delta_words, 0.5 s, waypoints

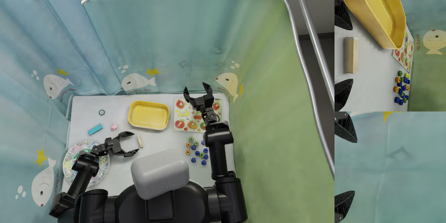R 129 1077 555, -26 24 94, 96 1 27, 92. L -201 1294 282, 87 38 32, 35 -1 -94, 92. Camera 1325, -2 94 34, 100 2 0

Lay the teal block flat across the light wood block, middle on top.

L left 131 up 27 away 31 tipnear 9 ccw 5 tipleft 18 close 18
